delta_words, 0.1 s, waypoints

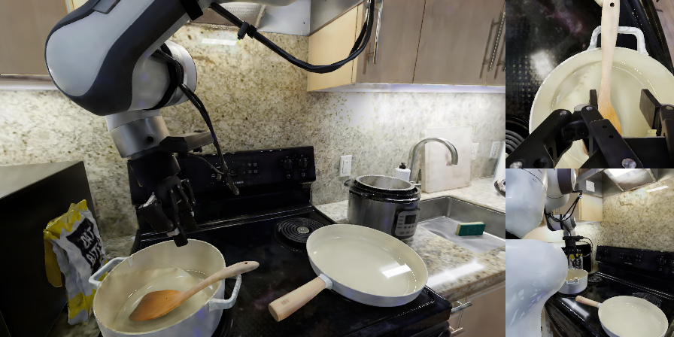R -133 222 368, 32 95 -4, -13 0 -99, 46. Camera 424, -1 25 97, 100 2 0

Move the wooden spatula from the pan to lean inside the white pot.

R right 1 down 1 tipaway 0 open 1
